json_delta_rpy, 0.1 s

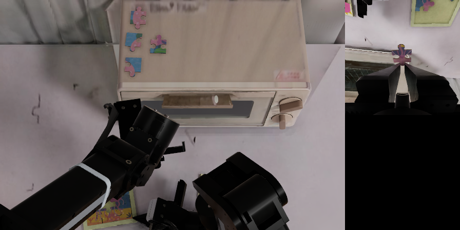R 271 61 12, 23 91 -34, -97 24 0, 0. L 371 58 137, 46 4 -88, -11 99 -1, 7. Camera 7 3 1112, 41 -1 -91, -3 -100 0

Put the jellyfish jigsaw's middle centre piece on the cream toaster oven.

{"left": {"position": {"x": 7.4, "y": -9.1, "z": 19.9}, "rotation": {"roll": 0.0, "pitch": -0.7, "yaw": -0.7}, "grip": 0.00}}
